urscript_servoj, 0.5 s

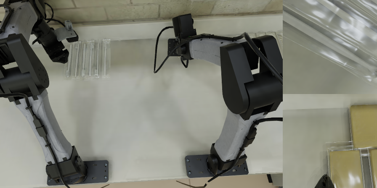R joints 12 112 66 -9 10 13, 466 -159 43, 59 -5 -81, -7 -100 2, 0. L joints 12 134 116 -70 1 70, 455 328 62, 4 -1 -100, -85 -52 -3, 84. Camera -12 7 702, 39 0 -92, -5 -100 -2
servoj([0.2124, 1.9591, 1.1529, -0.1512, 0.1661, 0.2190]) # right
rq_move(255) # right
servoj([0.2111, 2.3390, 2.0309, -1.2194, 0.0135, 1.2301]) # left
rq_move(28) # left

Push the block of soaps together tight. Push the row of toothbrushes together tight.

servoj([0.2665, 1.9320, 1.0798, -0.0019, 0.2552, 0.2948]) # right
servoj([0.2364, 2.3551, 2.0511, -1.2618, -0.0033, 1.6946]) # left
rq_move(25) # left
